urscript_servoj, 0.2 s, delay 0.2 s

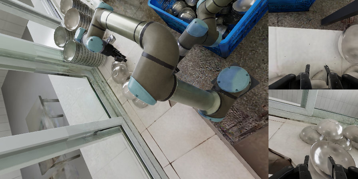R joints 143 -55 101 -197 -63 152, 269 494 93, 12 89 -43, 97 -2 22, 40. L joints 108 -64 69 -78 -84 -72, 512 613 121, -33 0 -95, -95 0 33, 30. Camera -61 319 879, 40 40 -83, -54 -63 -56
servoj([2.4887, -0.9519, 1.7571, -3.4404, -1.1036, 2.6491]) # right
rq_move(139) # right
servoj([1.8893, -1.1131, 1.2047, -1.3607, -1.4712, -1.2553]) # left
rq_move(166) # left

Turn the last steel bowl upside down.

servoj([2.5081, -0.9682, 1.7729, -3.4365, -1.1145, 2.6317]) # right
rq_move(140) # right
servoj([1.8893, -1.1129, 1.2055, -1.3598, -1.4712, -1.2553]) # left
rq_move(167) # left
